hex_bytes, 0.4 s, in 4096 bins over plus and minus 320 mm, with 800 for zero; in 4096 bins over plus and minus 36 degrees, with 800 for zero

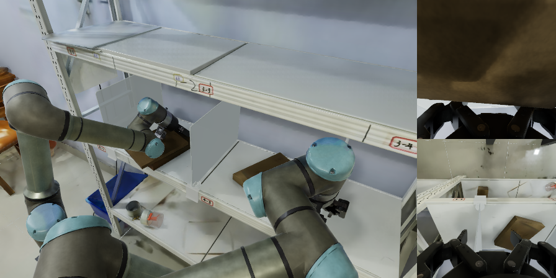R 283 562 452, 24 89 39, -84 -1 54, 88. L -121 755 1064, 42 77 48, -75 0 66, 88. Camera 778, 0 60 80, 100 0 0

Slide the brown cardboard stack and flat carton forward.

8008008008008008000008648287A679D7F8785000
